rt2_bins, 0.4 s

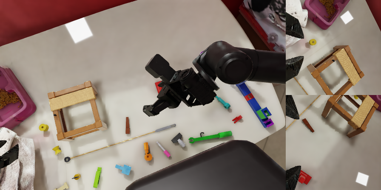R 324 -54 211, 25 38 -89, 61 -78 -16, 92. L 317 430 241, 41 -29 -86, -57 -82 0, 40. Camera 168 29 942, 23 -8 -97, -33 -94 0

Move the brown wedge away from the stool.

0 111 153 102 145 102 172 8 128 128 128 128 128 128 146
